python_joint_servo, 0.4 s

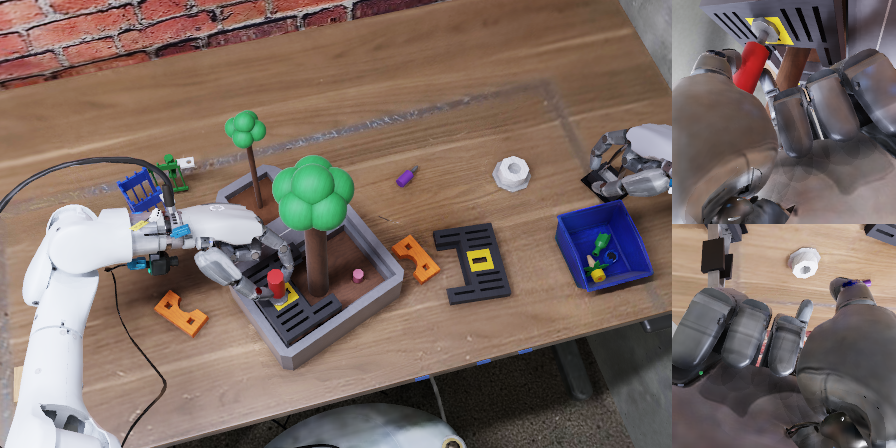R joints -98 -59 37 -103 -2 11 24, 461 -456 170, 17 39 -90, -92 40 0, 24, tips -56 -148 229, -53 -180 230, -26 -148 133, -5 -150 127, 11 -158 120. L joints 14 28 42 -47 -14 -64 -69, 441 52 143, -56 -29 -78, 57 -81 -11, 21, tips -71 153 215, -70 183 216, -34 149 119, -15 153 120, 4 157 115. Camera 37 86 1112, 44 -13 -89, -29 -96 0
right.servo_j([-1.709, -1.029, 0.650, -1.802, -0.041, 0.191, 0.414])
right.gripper.move(0.024)
right.move_thumb(-0.056, -0.148, 0.229)
right.move_index(-0.053, -0.180, 0.230)
right.move_middle(-0.026, -0.148, 0.133)
right.move_ring(-0.005, -0.150, 0.127)
right.move_little(0.011, -0.158, 0.120)
left.servo_j([0.237, 0.495, 0.735, -0.819, -0.245, -1.125, -1.208])
left.gripper.move(0.021)
left.move_thumb(-0.071, 0.153, 0.215)
left.move_index(-0.070, 0.183, 0.216)
left.move_middle(-0.034, 0.149, 0.119)
left.move_ring(-0.015, 0.153, 0.120)
left.move_little(0.004, 0.157, 0.115)

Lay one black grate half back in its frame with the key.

right.gripper.move(0.026)
right.move_thumb(-0.056, -0.149, 0.229)
right.move_index(-0.053, -0.179, 0.229)
left.servo_j([0.160, 0.467, 0.890, -0.641, -0.289, -1.249, -1.142])
left.gripper.move(0.000)
left.move_index(-0.070, 0.182, 0.216)
